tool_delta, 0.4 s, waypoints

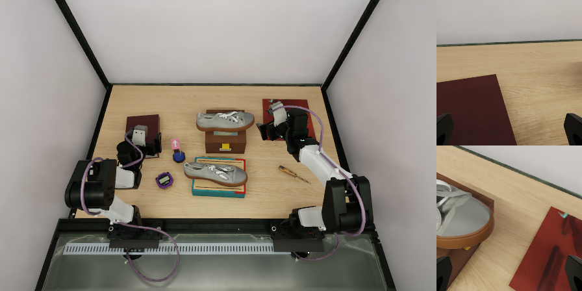R 211 779 572, -35 50 79, 88 -12 46, 92. L -285 842 545, 18 24 96, 98 -4 -17, 92. Camera 961, 1 86 50, 100 -1 0

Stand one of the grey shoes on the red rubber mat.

R559444522544484455500 L500500500
